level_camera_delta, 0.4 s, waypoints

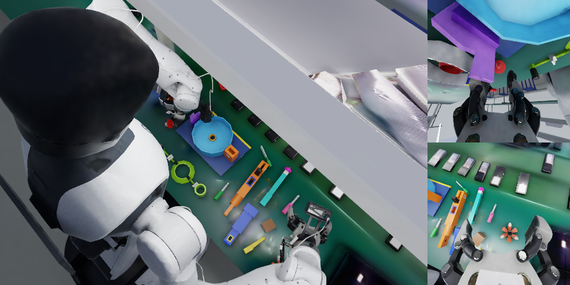R 311 966 106, 34 60 72, 90 0 -43, 120. L -150 1062 493, -27 96 3, -12 0 -99, 35. Camera 1131, 0 94 35, 100 0 0

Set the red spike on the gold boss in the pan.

L488538502500500500499
